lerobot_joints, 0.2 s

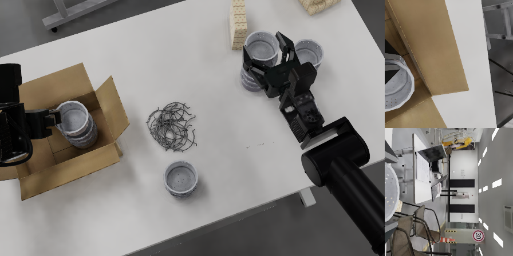R joints -20 -22 24 -65 -28 -18 -3, 640 -253 176, 99 14 1, 14 -99 0, 75. L joints -61 37 -57 -60 70 55 -6, 618 229 126, 42 -39 -82, -33 -91 26, 7. Camera 152 48 1105, 34 -10 -94, -28 -96 0
{"right_j1.pos": -19.8, "right_j2.pos": -22.2, "right_j3.pos": 23.8, "right_j4.pos": -64.8, "right_j5.pos": -27.9, "right_j6.pos": -17.9, "right_j7.pos": -2.9, "right_grip.pos": 70, "left_j1.pos": -61.1, "left_j2.pos": 36.8, "left_j3.pos": -57.3, "left_j4.pos": -60.2, "left_j5.pos": 70.4, "left_j6.pos": 55.0, "left_j7.pos": -6.3, "left_grip.pos": 7}

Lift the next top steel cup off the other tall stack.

{"right_j1.pos": -17.4, "right_j2.pos": -23.5, "right_j3.pos": 24.9, "right_j4.pos": -74.2, "right_j5.pos": -27.6, "right_j6.pos": -12.7, "right_j7.pos": -7.3, "right_grip.pos": 62, "left_j1.pos": -60.3, "left_j2.pos": 35.6, "left_j3.pos": -58.3, "left_j4.pos": -57.7, "left_j5.pos": 68.9, "left_j6.pos": 52.9, "left_j7.pos": -7.8, "left_grip.pos": 0}
